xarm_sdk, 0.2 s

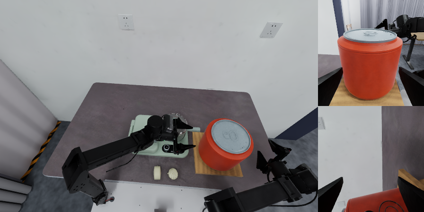R 225 -469 247, 98 1 -22, -22 7 -97, 88. L 230 -124 293, 3 -99 -10, -100 -3 2, 88. Camera -81 6 877, 63 4 -77, 7 -100 1
right.set_servo_cartesian([224.7, -469.3, 247.4, -102.8, 4.3, -90.3])
right.set_gripper_position(848)
left.set_servo_cartesian([230.0, -123.7, 292.9, 169.8, -84.4, -78.1])
left.set_gripper_position(850)

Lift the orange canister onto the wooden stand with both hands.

right.set_servo_cartesian([224.2, -469.6, 246.6, -102.7, 4.8, -90.1])
right.set_gripper_position(845)
left.set_servo_cartesian([229.9, -122.3, 293.2, 174.2, -84.2, -82.5])
